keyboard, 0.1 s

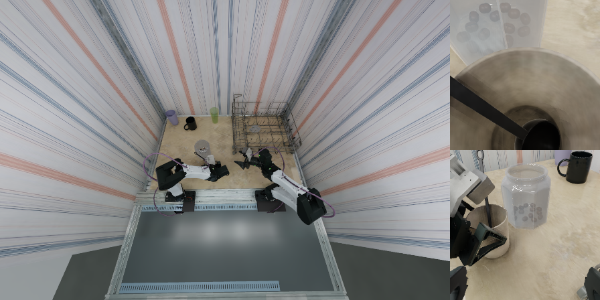R 82 777 388, -87 28 41, 43 1 90, 80. L -111 893 392, -20 61 77, 97 0 26, 88. Camera 954, -1 87 49, 100 1 0

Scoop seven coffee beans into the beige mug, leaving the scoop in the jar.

L> a2 r3 s4 q1 x1
